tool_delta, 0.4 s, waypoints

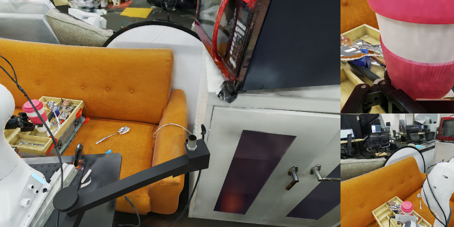R -742 825 822, 76 42 49, 54 1 -84, 77. Camera 1073, 0 68 73, 100 0 0

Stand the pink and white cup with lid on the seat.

R593575529483502506459
